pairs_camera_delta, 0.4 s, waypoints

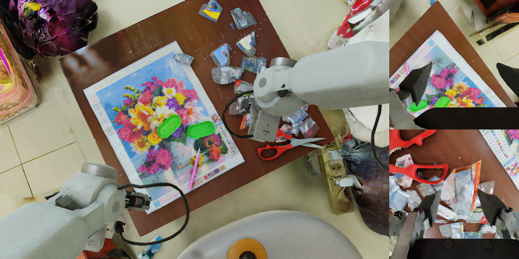R 161 -37 1012, -1 12 99, -97 -24 2, 54. L -171 159 912, 0 14 99, -98 -22 3, 92. Camera 1045, 0 -14 -99

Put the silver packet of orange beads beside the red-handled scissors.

R: position x=-5 y=+38 z=-6 rotation rx=-0.6 ry=+5.0 rz=+39.7 grip=-41 | L: position x=+0 y=+0 z=+0 rotation rx=+0.1 ry=-0.1 rz=-0.1 grip=+1
